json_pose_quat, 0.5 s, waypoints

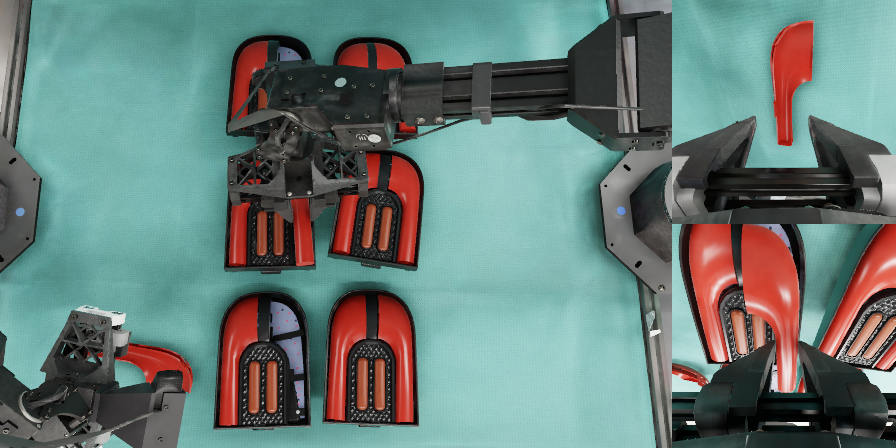R -11 24 86, -25 -1 -97, 9 -100 -1, 20. L -195 235 77, 22 -6 -97, -96 17 -23, 49. Camera -192 -10 791, 23 -1 -97, 1 -100 1
{"right": {"position": [-0.011, 0.024, 0.086], "rotation": [0.001, -0.991, -0.045, 0.125], "gripper": 0.020}, "left": {"position": [-0.195, 0.235, 0.077], "rotation": [0.068, -0.638, 0.761, -0.095], "gripper": 0.049}}

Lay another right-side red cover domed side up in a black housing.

{"right": {"position": [-0.011, 0.024, 0.089], "rotation": [0.003, -0.991, -0.040, 0.127], "gripper": 0.000}, "left": {"position": [-0.191, 0.236, 0.075], "rotation": [0.079, -0.636, 0.761, -0.099], "gripper": 0.050}}
